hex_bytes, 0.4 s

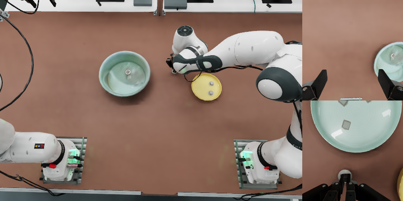R 143 1005 556, 0 100 -1, 92 -1 -40, 10. L -480 621 671, 5 100 3, 100 -5 0, 89. Camera 1038, -1 94 33, 100 1 0

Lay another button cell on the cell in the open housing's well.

7FB7FE826800800800FF5800800800800800800000
